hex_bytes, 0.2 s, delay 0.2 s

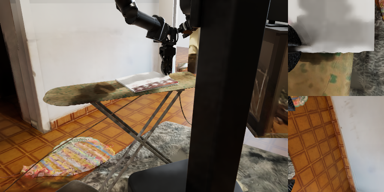R 221 231 1659, -41 59 70, 87 2 50, 105. L 133 391 1349, -2 100 0, 87 2 49, 9. Camera 430, 0 37 93, 100 0 0

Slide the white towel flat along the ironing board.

8008008008008008000007318DD7CB80581B894FFF
